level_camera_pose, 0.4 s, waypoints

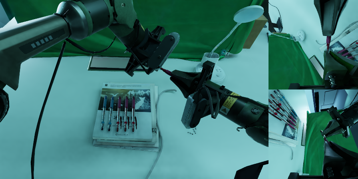R 127 301 334, -68 10 73, 0 -99 15, 10. L 75 300 379, 52 81 27, -58 57 -59, 8. Camera 518, 3 73 68, 100 -4 0
R532575333432510573500401515010 L519575345552581527442557441008

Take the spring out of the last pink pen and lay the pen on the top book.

R530576335432503573506401510000 L519575345552581527442557441000
